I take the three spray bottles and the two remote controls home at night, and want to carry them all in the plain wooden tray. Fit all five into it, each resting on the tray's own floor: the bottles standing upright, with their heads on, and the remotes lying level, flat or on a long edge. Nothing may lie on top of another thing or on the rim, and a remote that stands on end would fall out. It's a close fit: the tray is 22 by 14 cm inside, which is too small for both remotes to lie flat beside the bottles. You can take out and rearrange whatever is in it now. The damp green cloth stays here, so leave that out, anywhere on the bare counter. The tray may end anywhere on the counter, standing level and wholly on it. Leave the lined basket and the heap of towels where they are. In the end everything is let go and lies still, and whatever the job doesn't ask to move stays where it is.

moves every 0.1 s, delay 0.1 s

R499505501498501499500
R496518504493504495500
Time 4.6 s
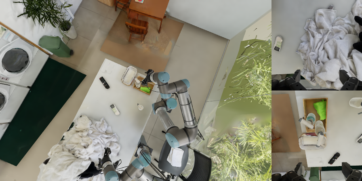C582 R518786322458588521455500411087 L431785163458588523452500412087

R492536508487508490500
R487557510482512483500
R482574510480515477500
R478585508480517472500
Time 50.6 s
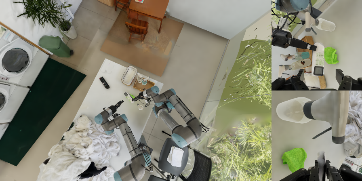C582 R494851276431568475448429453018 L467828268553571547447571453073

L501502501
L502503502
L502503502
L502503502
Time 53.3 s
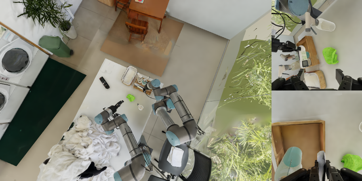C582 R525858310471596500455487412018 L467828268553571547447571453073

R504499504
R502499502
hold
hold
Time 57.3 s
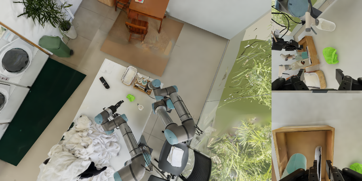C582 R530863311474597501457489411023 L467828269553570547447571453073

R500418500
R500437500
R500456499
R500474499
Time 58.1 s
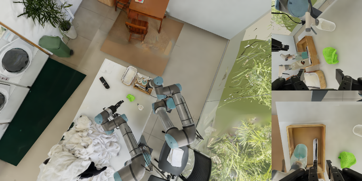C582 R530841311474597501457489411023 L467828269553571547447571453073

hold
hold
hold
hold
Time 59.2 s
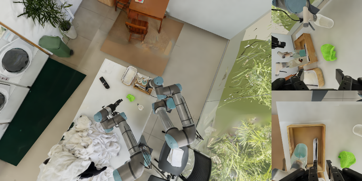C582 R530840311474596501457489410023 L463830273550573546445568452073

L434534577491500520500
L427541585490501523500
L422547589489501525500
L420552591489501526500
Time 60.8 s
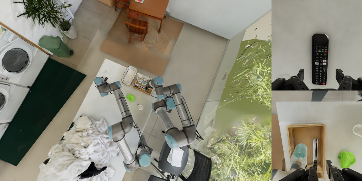C582 R530840311474596501457489410023 L408871333490598519418503442073

L497504505
L499501503
hold
hold
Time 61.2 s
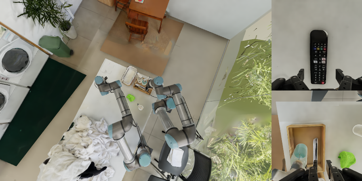C582 R530840311474596501457489410023 L407873335488598518418500443073

hold
hold
hold
hold
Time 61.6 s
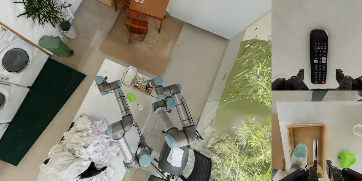C582 R530840311474596501457489410023 L407872335488598518418500443073

hold
L500506499
L500512499
L500518499
L501524498
L501522498
L501523498
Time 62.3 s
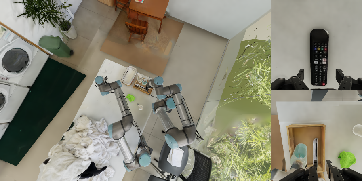C582 R530840311474596501457489410023 L407875335487598518418500443073

L500523499
L500525499
L500526499
L500527499
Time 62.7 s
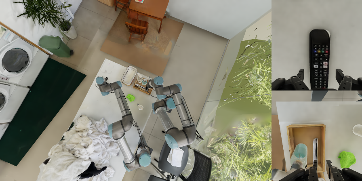C582 R530840311474596501457489410023 L407880335487598518418500443073

L501526498
L501521498
L501515498
L500510499500500500460
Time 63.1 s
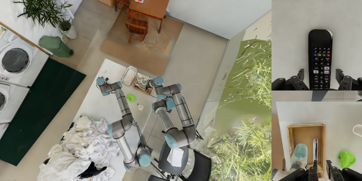C582 R530840311474596501457489410023 L407885335487598518418500443073

L500507499500500500460
L500505499500500500460
L500503499
L500501499500500500460
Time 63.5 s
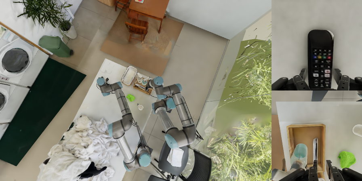C582 R530840311474596501457489410023 L407888335487598518418500443059

L500499500500500500460
L500477499500500500460
L500454499500500500460
L500432499500500500460
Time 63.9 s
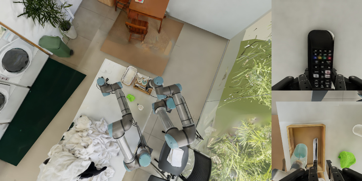C582 R530840311474596501457489410023 L407888334488598518418500443051

L499411502
L499425502
L499445502
L499464501
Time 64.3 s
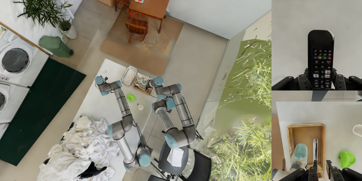C582 R530840311474596501457489410023 L407874334488598517418500443051

L499478501
L499484501
L499488501
L499490501
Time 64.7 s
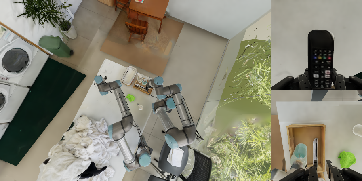C582 R530840311474596501457489410023 L407867334488598518418500443051

L499493501
L500497501
hold
hold
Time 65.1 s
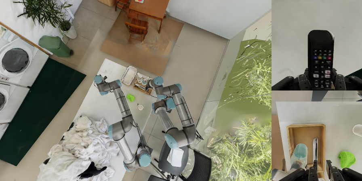C582 R530840311474596501457489410023 L407865335487597518418500443051

L500503500
L500503500
L500503500
L500502500
L500502500
L500503499
L500503499
L500502499
L500502499
L500502499
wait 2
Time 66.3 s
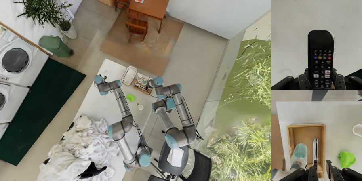C582 R530840311474596501457489410023 L407865335487597518418500443051

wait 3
L501499500
L505497500502499498490
L512494501504498497490
L520488501507497494490
L528481500510496492490
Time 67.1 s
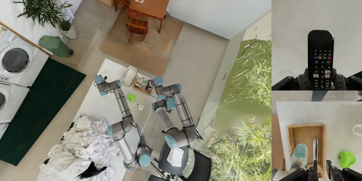C582 R530840311474596501457489410023 L408866334488598518418501443051

L537478497512496490490
L546474494514495488490
L554471488516495486490
L562468482517495484490
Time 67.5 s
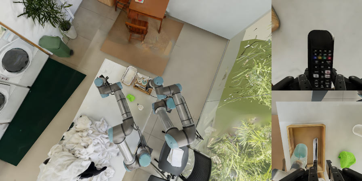C582 R530840311474596501457489410023 L416862334495596527421513440051

L568466474518495482490
L573465466518496481490
L577464458518496480490
L579464450517497480490
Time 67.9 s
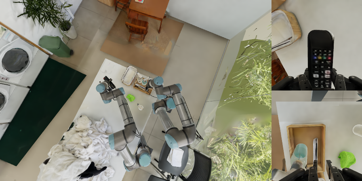C582 R530840311474596501457489410023 L431855328508591541427533440051

L580465444517498480490
L579466439516499480490
L576469436514500481490
L572471435513500483490
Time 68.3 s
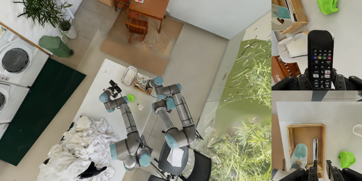C582 R530840311474596501457489410023 L449847315521582553436552444051

L565475438511501485490
L557479444509501487490
L546483453508501489490
L534487465506501492490
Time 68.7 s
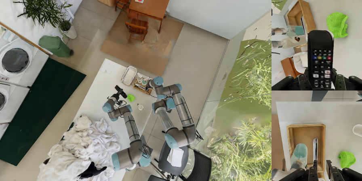C582 R530840311474596501457489410023 L465841300532574560444565449051

L522491477504501495490
L513493487502500497490
L508495493
L505496497
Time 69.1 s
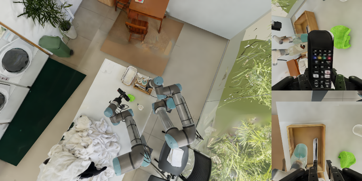C582 R530840311474596501457489410023 L471839293536570562447570452051

L503497499
L502497500
L501498501
L501498501
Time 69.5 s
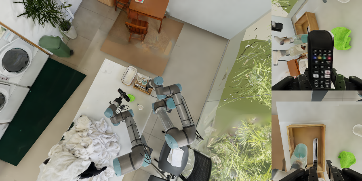C582 R530840311474596501457489410023 L472839292536569562448570452051

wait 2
R493499497497501501500
R476497489491503505500
R451493477482507511500
R426487462472511516500
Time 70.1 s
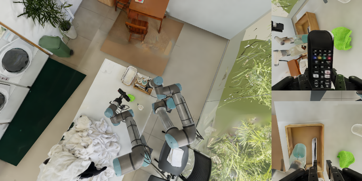C582 R528840310472596499456486411023 L472838292536569562448570452051

R407481448462515518500
R398475438454517517500
R399471434451517513500
R410471438453515509500
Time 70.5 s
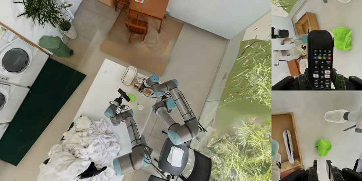C582 R508836299457587477451456425023 L472838292536569562448570452051

R430475451462512505500
R454482467474508503500
R473489481485505501500
R486494490492502501500
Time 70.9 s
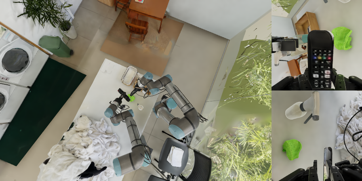C582 R490831287448573455448432449023 L472838292536569562448571452051

R493497495496501500500
R496498498
R498499499
hold
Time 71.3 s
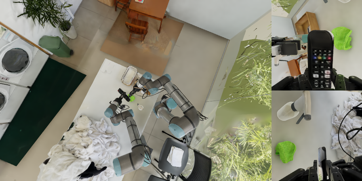C582 R487830285448571452447429453023 L472838292536569562448570452051

hold
hold
hold
R498502498500500500521
R497505496500500500521
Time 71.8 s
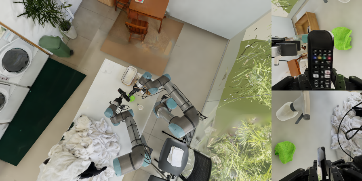C582 R487829285448570452447429453023 L472838292536569562448570452051

R495506494501500500521
R496507494500500500521
R496507494500500500508
R496507494
